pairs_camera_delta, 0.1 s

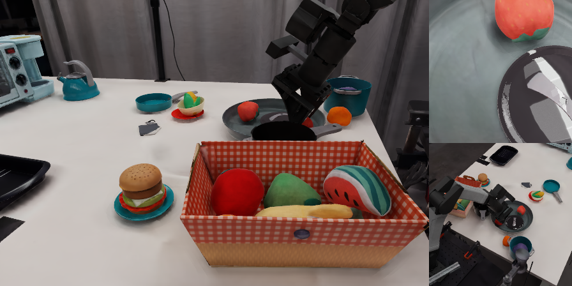R 198 -49 632, -35 63 69, 61 -41 68, 66. Camera 318, -5 -88 -48

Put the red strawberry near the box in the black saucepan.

position x=+5 y=+7 z=+4 rotation rx=-0.8 ry=-0.1 rz=-1.3 grip=-1
